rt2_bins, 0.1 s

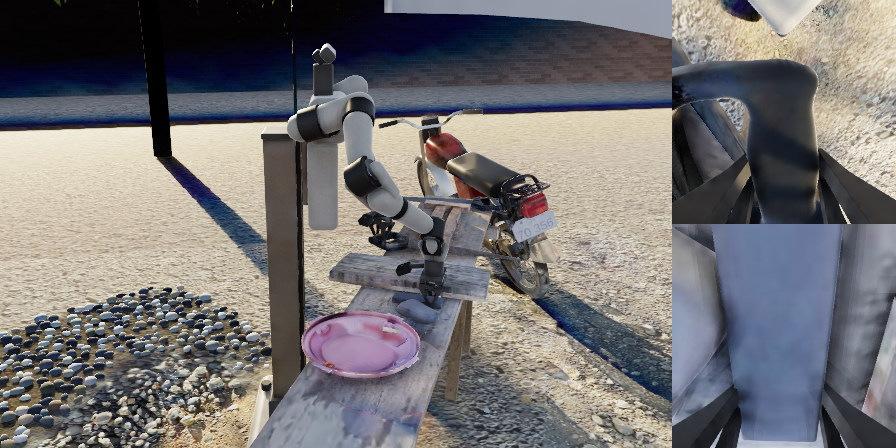R 354 -244 15, 0 0 -100, 31 95 0, 46. L 234 255 21, 0 0 -100, -73 68 0, 37. Base. Camera 75 -1857 845, 0 94 -34, 100 0 0

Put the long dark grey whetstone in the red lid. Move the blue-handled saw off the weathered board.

0 125 129 133 129 129 128 184 128 128 129 128 128 128 255 128 128 128
